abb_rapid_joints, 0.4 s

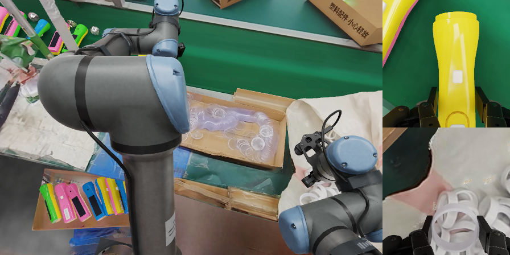R joints -64 -84 -142 -43 72 -17, 393 -301 71, 16 -28 -95, 65 -69 31, 53. L joints -78 -135 -77 -49 94 -26, 779 288 23, 13 10 -99, 60 -80 0, 46. Camera 147 68 768, 42 8 -90, 20 -98 1
T_ROB_R: MoveAbsJ [-63.7,-83.6,-142.2,-42.8,71.7,-17.5], vmax, fine, tool0;
T_ROB_R: g_MoveTo 53.0;
T_ROB_L: MoveAbsJ [-78.4,-135.2,-77.1,-49.0,94.5,-26.1], vmax, fine, tool0;
T_ROB_L: g_MoveTo 45.8;

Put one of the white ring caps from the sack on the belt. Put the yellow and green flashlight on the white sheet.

T_ROB_R: MoveAbsJ [-64.6,-80.0,-128.8,-59.4,73.8,-19.4], vmax, fine, tool0;
T_ROB_R: g_MoveTo 12.9;
T_ROB_L: MoveAbsJ [-77.8,-127.6,-73.4,-60.1,94.4,-25.4], vmax, fine, tool0;
T_ROB_L: g_MoveTo 5.9;
